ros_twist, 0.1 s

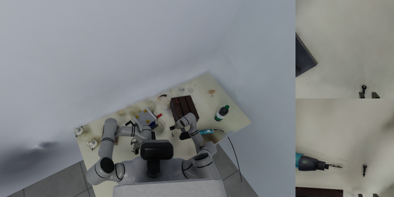R 356 -195 80, 25 6 -97, -23 97 0, 23. L 214 108 36, -3 26 -96, -100 -8 1, 20. Camera -146 48 1287, 54 -4 -84, -4 -100 2

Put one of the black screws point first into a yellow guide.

right_twist: {linear: {x: 0.000, y: 0.000, z: 0.000}, angular: {x: 0.00, y: 0.00, z: 0.00}}
right_gripper: {position: 0.022}
left_twist: {linear: {x: 0.000, y: 0.004, z: -0.029}, angular: {x: 0.00, y: 0.00, z: 0.00}}
left_gripper: {position: 0.020}
